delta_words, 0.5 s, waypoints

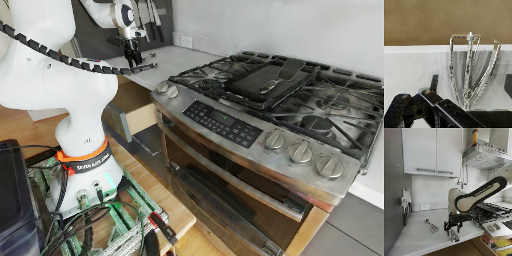R -333 350 1064, 0 100 -1, -68 0 73, 83. Camera 371, -1 59 81, 100 2 0

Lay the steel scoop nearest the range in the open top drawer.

R left 3 down 6 near 7 cw 1
